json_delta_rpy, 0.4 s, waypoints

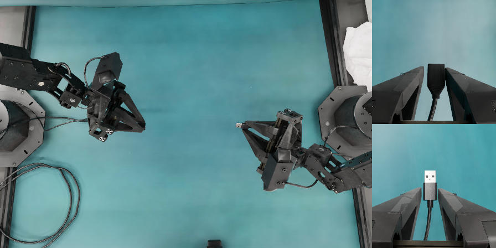R -24 -158 91, 55 66 -51, 77 -18 61, 13. L -8 105 86, -36 -75 -55, -84 0 54, 16. Camera -128 -6 676, 20 0 -98, -2 -100 0

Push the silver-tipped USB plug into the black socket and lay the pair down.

{"right": {"position": {"x": -23.7, "y": 41.5, "z": 23.1}, "rotation": {"roll": -2.8, "pitch": -19.2, "yaw": 2.8}, "grip": 0.00}, "left": {"position": {"x": -19.4, "y": -38.1, "z": 28.4}, "rotation": {"roll": -1.0, "pitch": 15.8, "yaw": 0.3}, "grip": 0.00}}
